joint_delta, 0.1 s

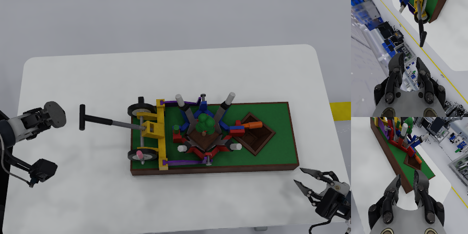R joints -2 -16 -67 -102 -47 21 -50, 335 -266 125, 66 73 -19, 72 -53 46, 29. L joints 11 -3 -2 -98 128 1 44, 468 316 298, 51 -70 -51, 0 59 -81, 29. Camera 139 72 1019, 39 -2 -92, -6 -100 0

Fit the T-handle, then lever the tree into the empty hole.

done
